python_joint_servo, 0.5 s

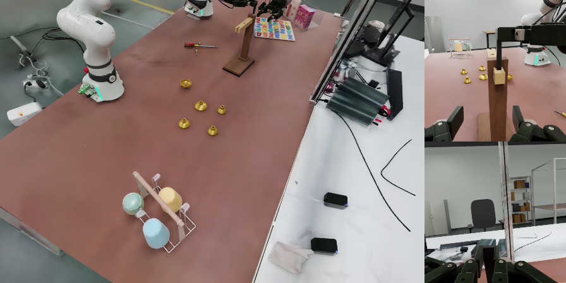R joints 88 47 -26 -76 -79 112 124, 491 140 340, 99 -12 1, -12 -99 -7, 18. L joints 4 29 -12 -108 -69 98 136, 538 219 251, -25 -93 -25, -96 26 0, 70. Camera 848 -1136 859, -22 56 -80, 89 45 7
right.servo_j([1.532, 0.828, -0.457, -1.324, -1.381, 1.948, 2.168])
right.gripper.move(0.018)
left.servo_j([0.068, 0.499, -0.216, -1.891, -1.196, 1.713, 2.368])
left.gripper.move(0.070)

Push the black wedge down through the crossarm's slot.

right.servo_j([1.526, 0.841, -0.453, -1.311, -1.374, 1.946, 2.164])
right.gripper.move(0.000)
